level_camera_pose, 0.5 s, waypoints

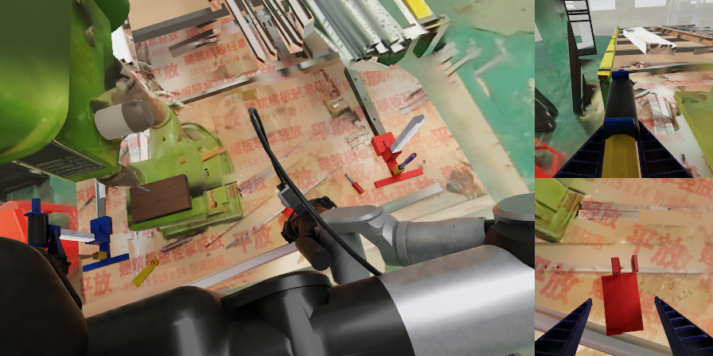R -2 770 132, -31 87 39, 78 0 63, 81. L -600 624 65, -26 16 95, 97 3 26, 33. Camera 843, -11 95 29, 99 11 0
R500692283469587539578500563081 L350656266474516595597503526033

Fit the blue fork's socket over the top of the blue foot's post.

R495702286465587536572500570078 L350656266474516595597503526000
